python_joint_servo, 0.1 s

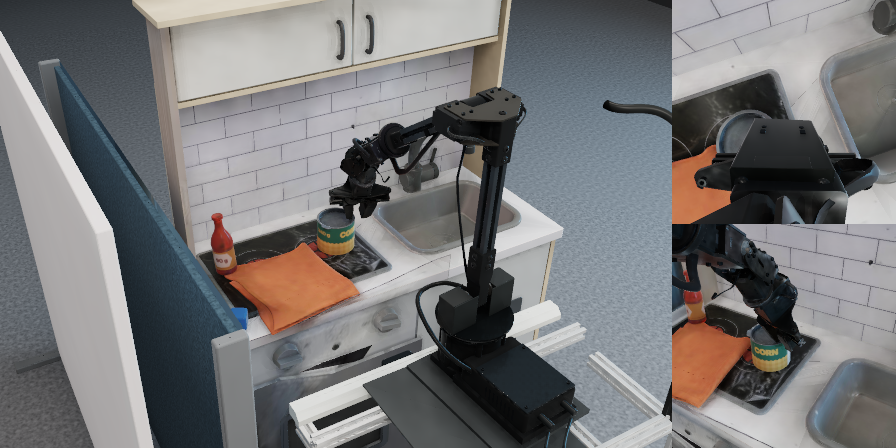R joints 1 -2 37 -13 31 33, 307 -17 66, 42 -15 -90, -39 -92 -4, 16. Camera -582 607 746, 70 -46 -55, -55 -84 0
arm.servo_j([0.018, -0.030, 0.647, -0.220, 0.548, 0.581])
arm.gripper.move(0.016)

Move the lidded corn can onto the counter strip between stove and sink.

arm.servo_j([0.014, 0.000, 0.654, -0.205, 0.536, 0.550])
arm.gripper.move(0.014)
